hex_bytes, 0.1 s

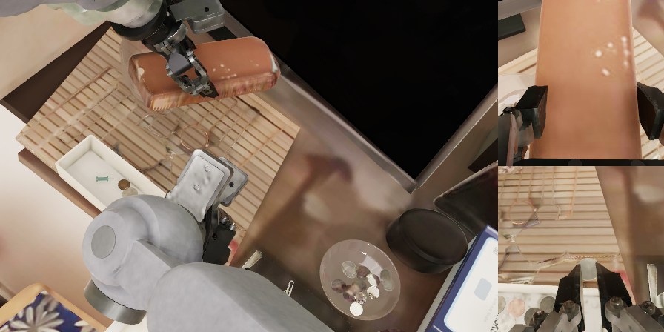R 128 741 398, 33 76 56, 87 -1 -49, 15. L 102 696 581, 55 80 24, 40 0 -92, 62. Camera 820, 20 83 53, 97 -23 0

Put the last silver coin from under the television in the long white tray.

7677857D48047C57EFFFF80080080080080080065F
